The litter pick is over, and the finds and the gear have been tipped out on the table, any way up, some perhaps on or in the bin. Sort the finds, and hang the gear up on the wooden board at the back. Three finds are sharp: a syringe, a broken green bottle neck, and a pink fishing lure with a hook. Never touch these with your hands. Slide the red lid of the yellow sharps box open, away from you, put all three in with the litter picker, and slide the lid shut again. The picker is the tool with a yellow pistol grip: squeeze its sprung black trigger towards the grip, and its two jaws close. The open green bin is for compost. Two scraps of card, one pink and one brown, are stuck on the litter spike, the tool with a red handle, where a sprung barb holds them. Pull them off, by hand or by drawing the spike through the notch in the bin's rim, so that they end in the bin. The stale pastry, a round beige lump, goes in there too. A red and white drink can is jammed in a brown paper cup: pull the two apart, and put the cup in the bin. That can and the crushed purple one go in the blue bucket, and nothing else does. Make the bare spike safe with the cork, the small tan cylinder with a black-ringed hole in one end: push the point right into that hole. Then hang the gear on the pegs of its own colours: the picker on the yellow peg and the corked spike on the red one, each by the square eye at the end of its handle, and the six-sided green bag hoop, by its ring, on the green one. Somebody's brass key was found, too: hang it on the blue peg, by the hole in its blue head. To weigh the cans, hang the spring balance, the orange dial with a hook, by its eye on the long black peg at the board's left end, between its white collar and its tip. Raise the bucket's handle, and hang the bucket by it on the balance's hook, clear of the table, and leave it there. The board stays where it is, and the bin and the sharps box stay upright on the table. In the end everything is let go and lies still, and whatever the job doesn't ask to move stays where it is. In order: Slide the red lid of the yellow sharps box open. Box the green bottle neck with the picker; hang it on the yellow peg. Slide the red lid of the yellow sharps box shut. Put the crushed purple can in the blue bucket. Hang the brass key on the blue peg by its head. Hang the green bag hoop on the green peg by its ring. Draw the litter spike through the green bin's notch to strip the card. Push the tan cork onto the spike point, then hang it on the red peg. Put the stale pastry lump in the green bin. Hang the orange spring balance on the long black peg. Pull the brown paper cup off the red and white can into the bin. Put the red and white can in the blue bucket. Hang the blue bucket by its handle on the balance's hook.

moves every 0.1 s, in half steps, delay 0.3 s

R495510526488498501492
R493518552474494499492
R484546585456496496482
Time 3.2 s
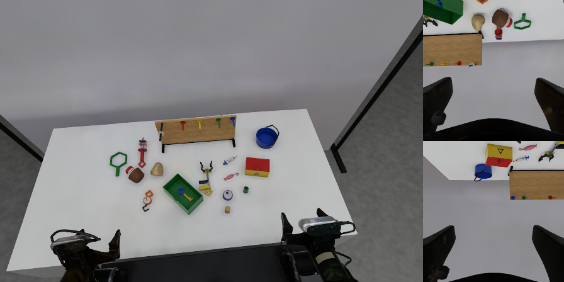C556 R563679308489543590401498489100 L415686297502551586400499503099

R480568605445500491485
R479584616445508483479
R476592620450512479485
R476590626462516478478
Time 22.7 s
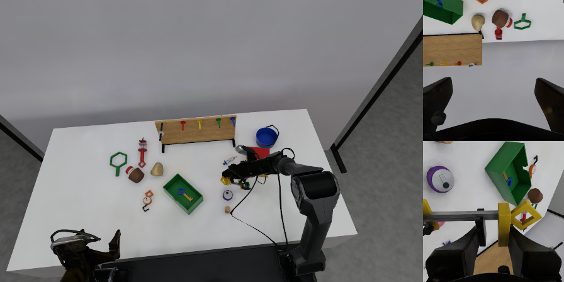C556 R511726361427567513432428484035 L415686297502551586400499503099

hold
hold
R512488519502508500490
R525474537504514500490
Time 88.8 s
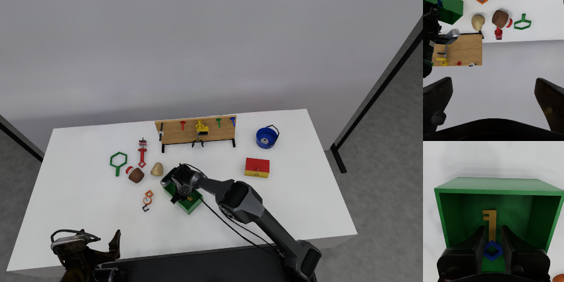C556 R467757352494600505434500425020 L415686297502551586400499503099

R499500506
R502500504
R502498504
R502500504
R502498504
hold
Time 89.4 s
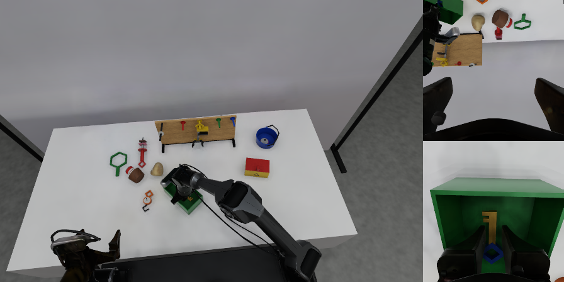C556 R467758352494600506434500425020 L415686297502551586400499503099

hold
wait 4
R500500500500500500480
R498500500500500500480
R500488500500500500492
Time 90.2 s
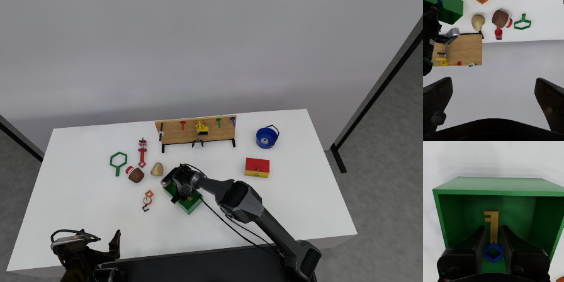C556 R467758353494600506434500425020 L415686297502551586400499503099

R500476500500500500492
R500454502500500500492
R500434502
R500422502
R500420504
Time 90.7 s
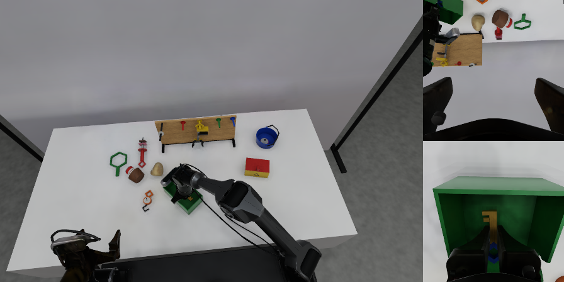C556 R467757353494600506434500425009 L415686297502551586400499503099

R500436502
R500452502
R500470500
R500480500
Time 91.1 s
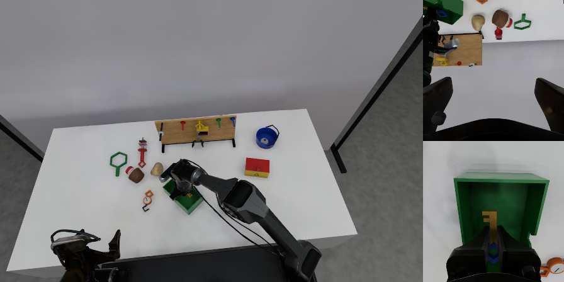C556 R467747353493600506434500425008 L415686297502551586400499503099

R498484502
R498484502
R498484502
R498488502
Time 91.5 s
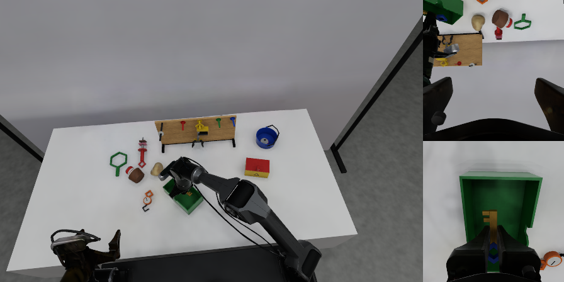C556 R467744353493600506434500425008 L415686297502551586400499503099

R498492502
hold
hold
hold
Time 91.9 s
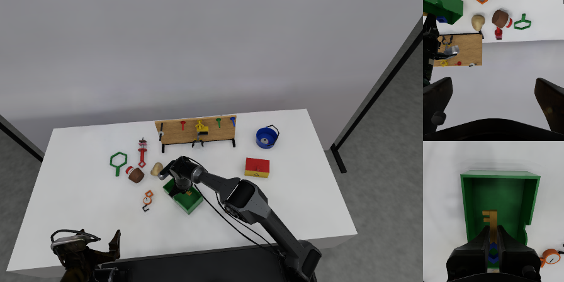C556 R467742353493600506434500425008 L415686297502551586400499503099

hold
R515488515503506510492
R527474531508514521492
R551458557518526538492
R565446579529534551493
R579440594541542556492
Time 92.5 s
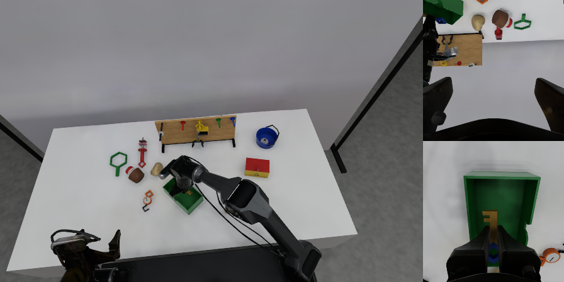C556 R470740355491599507432499426008 L415686297502551586400499503099

R588436603551546557492
R594440608559550554492
R600442610566550549492
R606448613571552539492
